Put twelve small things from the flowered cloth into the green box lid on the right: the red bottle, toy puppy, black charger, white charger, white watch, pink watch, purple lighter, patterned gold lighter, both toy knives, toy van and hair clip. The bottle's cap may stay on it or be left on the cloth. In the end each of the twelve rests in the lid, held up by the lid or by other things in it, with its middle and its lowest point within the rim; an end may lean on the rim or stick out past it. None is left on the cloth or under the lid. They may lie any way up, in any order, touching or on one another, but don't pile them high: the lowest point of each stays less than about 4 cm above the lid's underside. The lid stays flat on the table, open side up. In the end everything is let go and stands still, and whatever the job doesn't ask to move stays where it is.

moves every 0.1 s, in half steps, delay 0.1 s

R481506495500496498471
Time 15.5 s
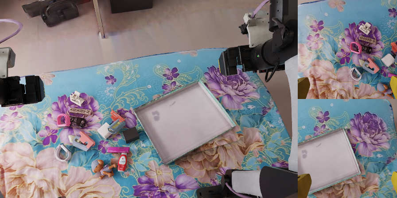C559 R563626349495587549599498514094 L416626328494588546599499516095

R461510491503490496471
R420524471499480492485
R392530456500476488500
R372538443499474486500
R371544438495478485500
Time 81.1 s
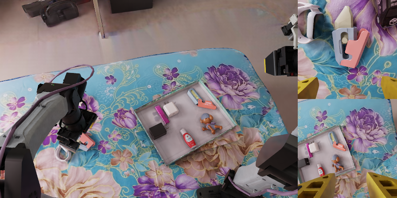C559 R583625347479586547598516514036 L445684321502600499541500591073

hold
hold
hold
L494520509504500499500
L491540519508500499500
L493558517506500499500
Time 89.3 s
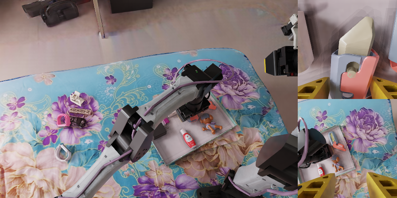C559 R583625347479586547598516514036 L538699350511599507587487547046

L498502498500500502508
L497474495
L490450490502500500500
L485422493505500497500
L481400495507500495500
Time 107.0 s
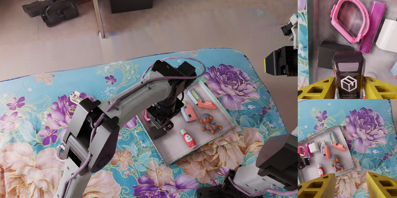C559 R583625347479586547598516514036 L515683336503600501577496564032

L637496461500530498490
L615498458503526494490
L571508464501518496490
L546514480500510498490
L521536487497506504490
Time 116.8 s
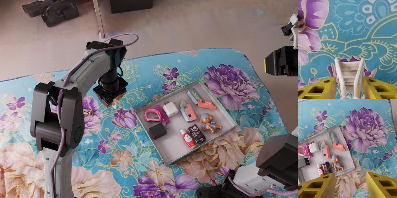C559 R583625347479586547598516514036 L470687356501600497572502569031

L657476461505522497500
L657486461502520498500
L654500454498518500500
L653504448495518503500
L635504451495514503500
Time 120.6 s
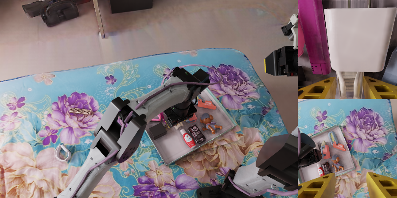C559 R583625347479586547598516514036 L524699343502600499588499548032

L497472491496500501500
L496450489493500503500
L487428492495498503500
L479416492495498503500
L425436497493486503500
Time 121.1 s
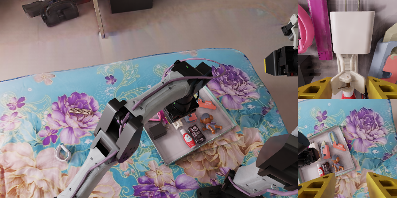C559 R583625347479586547598516514036 L524690343502600501588498548039

L379450505493474503500
L339470516496458501500
L334484531503448496500
L339504534505440495500
L346514533505436495500
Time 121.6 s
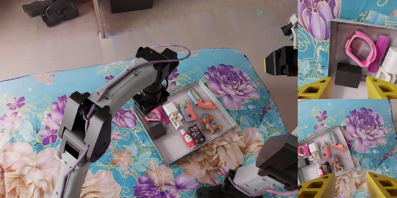C559 R583625347479586547598516514036 L496681344499600497575502566039

L345516535505434495500
L343514535507434495500
L342512533507436495500
L340512530505438497500
L355512527505448497500
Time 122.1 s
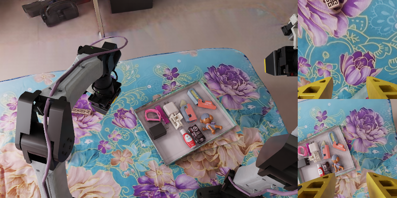C559 R583625347479586547598516514036 L460683349501600499539501592039

L370512524502456498500
L406512514500472498500
L435510511500482498500
L470510509500492498500
L492510509
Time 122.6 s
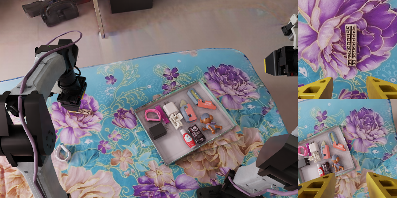C559 R583625347479586547598516514036 L437683352501600501514499599039

L502510511
L503510509
L505510509
L503510509
L503510507
L504510503
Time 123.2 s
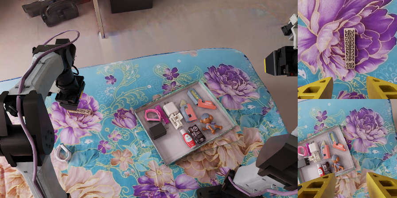C559 R583625347479586547598516514036 L436683353501600502514498599039

L504510501
L504506499
L504502499
hold
hold
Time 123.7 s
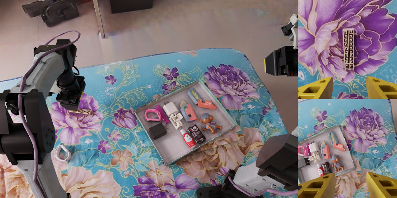C559 R583625347479586547598516514036 L436684353501600501514499599039

hold
hold
L497520508502500500500
L493540515506500499500
L492562513
L491576503
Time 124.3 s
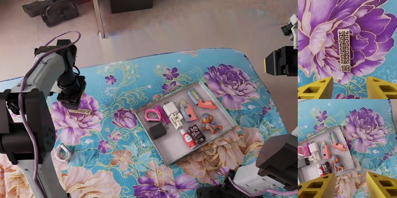C559 R583625347479586547598516514036 L436687355502600503514497599039

L492572499498498500500
L492560499
L492548497498498500500
L494540489
L494528489
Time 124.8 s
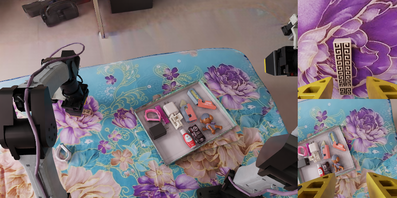C559 R583625347479586547598516514036 L436698355502600502514498599039

L494520489
L493512493
L494510491
L494510489
L494510489
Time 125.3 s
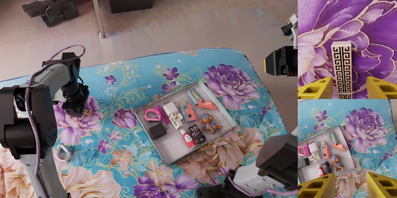C559 R583625347479586547598516514036 L436700355502600503514497599039

L494508489
L497506493
L499504496
hold
hold
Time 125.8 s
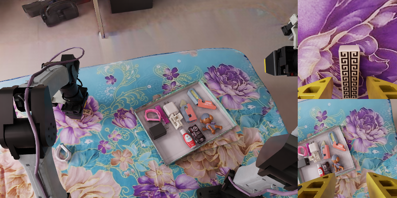C559 R583625347479586547598516514036 L435701353502600501513499599039

hold
L500500500498502502494
L500500500498502502494
L500500500498500502489
L500496502500498502489
L500494502500500502489
L500494502500502500489
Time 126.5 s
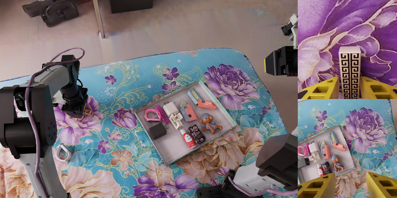C559 R583625347479586547598516514036 L435702353502600500514499599022

L501470496498502502489
L501448492496500501490
L527422485498506502494
L551404479500510500494
L598412463504522501494
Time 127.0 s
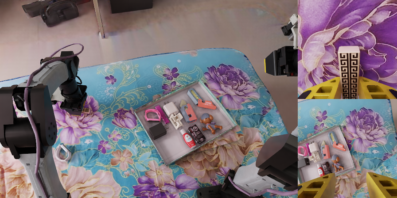C559 R583625347479586547598516514036 L436697352502600497515502599018

L636424453508532499504
L658450443508542499500
L663474431502546500500
L659488431500550500500
L656488434502552500500
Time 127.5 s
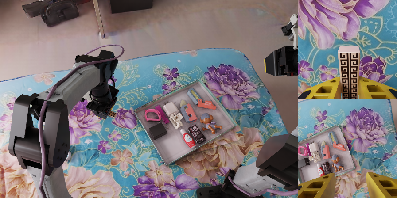C559 R583625347479586547598516514036 L465687344502600499544501590018

L656488434504552499500
L655488438504552499500
L660488443504550499500
L662494446502548498500
L648500443500542500500
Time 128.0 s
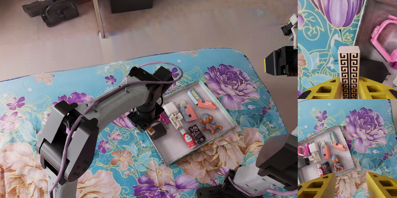C559 R583625347479586547598516514036 L500686331502600499575499566018

L632500442500534502500
L599504459500522500500
L572510472502512498500
L535528488
L514542500
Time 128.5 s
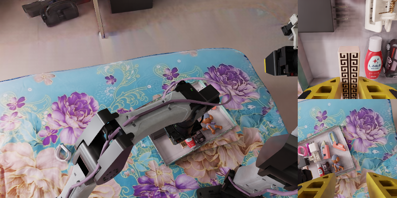C559 R583625347479586547598516514036 L524688322503600499589498546018

L507552505
L504558503
L495554505500498500500
L490546510500498502500
L494528511
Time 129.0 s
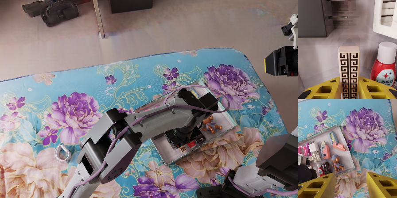C559 R583625347479586547598516514036 L524697321501600498588500547018

L494518509
L495510507
L495508503
L495506503
L495506503
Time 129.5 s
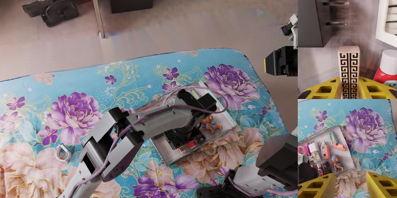C559 R583625347479586547598516514036 L524699322501600498588500547018

L497504504
L499500506
L499498504
hold
hold
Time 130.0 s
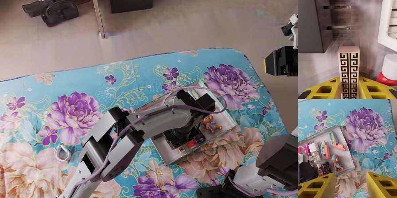C559 R583625347479586547598516514036 L523700322501600498588500548018

hold
hold
L500496500500500498514
L500496500500500498509
L498476498500500500500
L497454495500500502500
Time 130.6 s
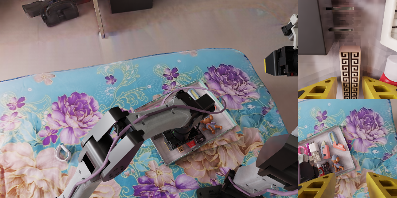C559 R583625347479586547598516514036 L523700322500600498588500548028

L489426496
L482404497500498500500
L440406493503494496500
L400414492503492496500
L358442487500488498500
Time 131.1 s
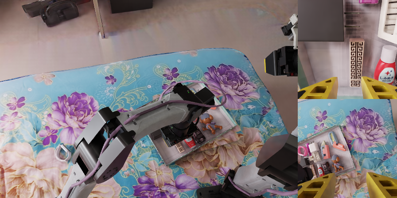C559 R583625347479586547598516514036 L518690322500600498587501549027

L348466489500486498500
L348486489500486498500
L353492490503486496500
L357492493505486495500
L355492494507486493500
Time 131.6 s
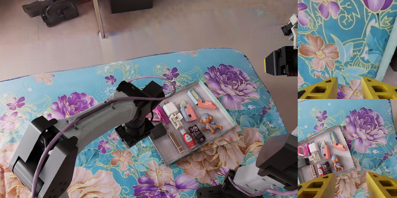C559 R583625347479586547598516514036 L484685318499600496579503561027

L355492494507488495500
L353494494507490497500
L355496492505492497500
L353498490504494499500
L370498491502500498500
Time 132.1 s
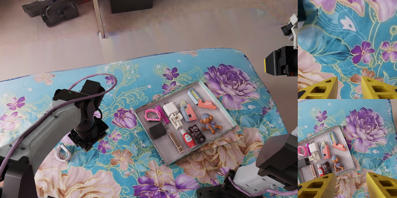C559 R583625347479586547598516514036 L451685316502600498568500574027

L386498492502504498500
L419498496502510498500
L442498496502512498500
L474496499504512499500
L489496502504510499500
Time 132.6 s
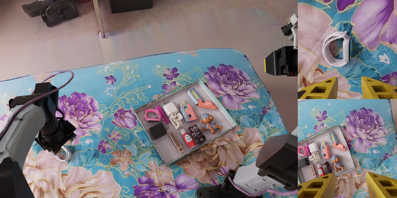C559 R583625347479586547598516514036 L430685314503600498564500577027

L501496504504508499500
L503496505
L503496505
L503496505
L504496503
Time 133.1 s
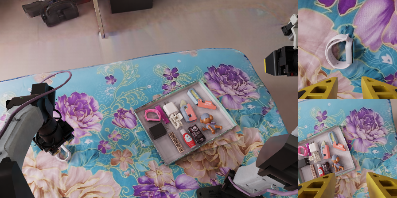C559 R583625347479586547598516514036 L429685314503600498567499574027

L502498502
hold
hold
hold
L499516508502498500500
L494534513506498501500
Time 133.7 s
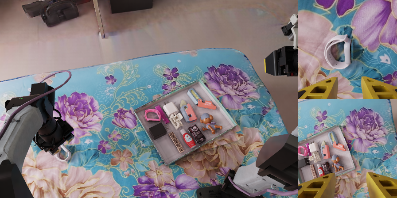C559 R583625347479586547598516514036 L429685314503600500567498574027

L492552513
L492560511
L494558509500500500500
L496552509
L497542506498500500500
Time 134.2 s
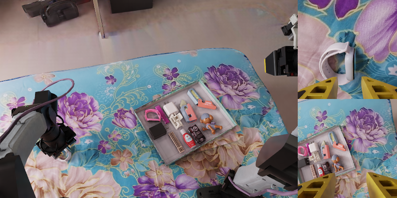C559 R583625347479586547598516514036 L429694314503600501567498574027

L498536502
L498524502
L498514502
L497508504
L500508500
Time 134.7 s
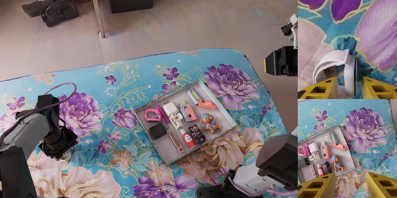C559 R583625347479586547598516514036 L429698314503600501567497574027

L500508498
L500508498
L500506498
L500504498
hold
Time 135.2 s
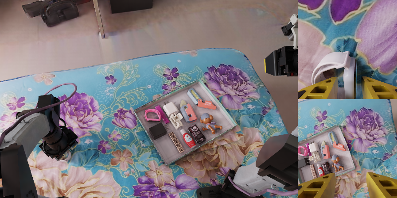C559 R583625347479586547598516514036 L429699314503600500567498574027

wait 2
L500500500498500500494
L500500500498502500494
L500500500498502500489
L500498502500502500489
L500496502500502500490
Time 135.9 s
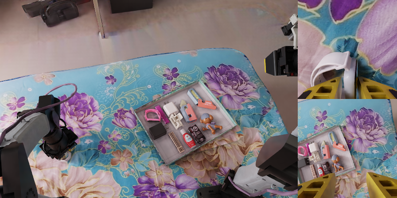C559 R583625347479586547598516514036 L429700314503600499567498574015

L498496502500502500493
L498496502500500500495
L498496502500500500495
L500498502502500500495
hold
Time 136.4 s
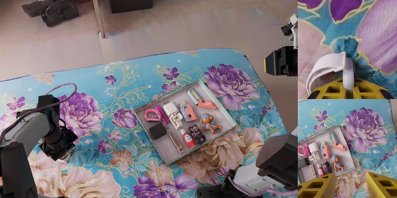C559 R583625347479586547598516514036 L429699314503600499568498574004

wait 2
L501478496498500500504
L501456492496500499500
L518422493
L534398494500502502500
L574406495500506502500
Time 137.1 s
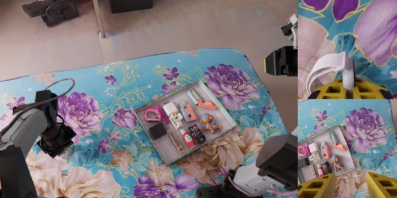C559 R583625347479586547598516514036 L429692315503600499568498573004

L609428491498506502500
L639464486494506501500
L650484488494504501500
L655494495496502501500
L656500501496502501500
